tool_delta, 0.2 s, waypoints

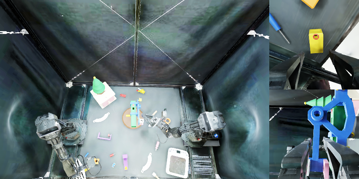R 82 1028 305, -81 -9 58, -6 100 6, 21. L -339 1208 -44, 1 100 1, 51 1 -86, 46. Camera 1256, 2 90 44, 100 -2 0

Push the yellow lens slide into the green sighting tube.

R500500500500500500499 L498500514500500500499
